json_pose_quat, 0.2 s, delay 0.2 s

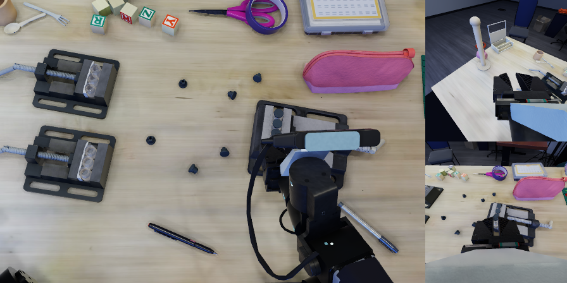R 288 -182 100, 87 8 -49, 8 -100 -2, 15. L 207 427 207, 72 60 -34, 64 -77 1, 33. Camera 8 -2 859, 33 -7 -94, -1 -100 7
{"right": {"position": [0.288, -0.182, 0.100], "rotation": [0.030, -0.864, -0.028, -0.502], "gripper": 0.015}, "left": {"position": [0.207, 0.427, 0.207], "rotation": [0.192, -0.769, -0.281, -0.540], "gripper": 0.033}}

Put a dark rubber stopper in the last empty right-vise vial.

{"right": {"position": [0.287, -0.181, 0.090], "rotation": [0.026, -0.874, -0.034, -0.485], "gripper": 0.010}, "left": {"rotation": [0.193, -0.769, -0.282, -0.540], "gripper": 0.032}}
